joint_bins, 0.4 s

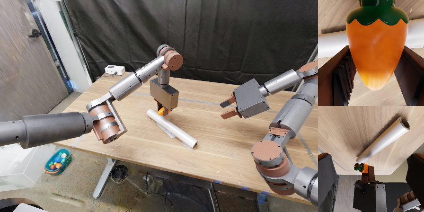R joints -32 114 143 -85 -13 126 77, 665 -130 177, 0 67 -74, -100 1 0, 64. L joints -150 -102 123 -63 -27 116 -15, 680 133 101, 1 0 -100, -62 -79 -1, 35. Torso joints 504. Base. Head 14 40. Camera 146 20 592, 74 18 -65, 24 -97 0

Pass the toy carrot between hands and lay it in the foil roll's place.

128 128 128 128 128 128 128 222 125 125 138 136 120 119 197 109 128 128 128 128 128 128
